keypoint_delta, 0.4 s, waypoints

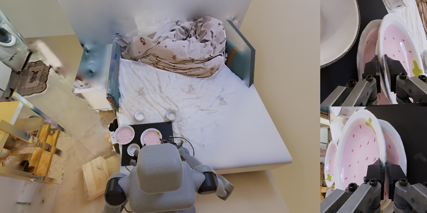R -28 1382 512, -62 55 55, 64 77 -6, 7. L -173 1390 463, 7 48 87, 39 -82 42, 9. Camera 1455, -2 84 54, 100 2 0

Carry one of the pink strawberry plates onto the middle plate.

R499512496505505499496494499 L500510496497508497504494504
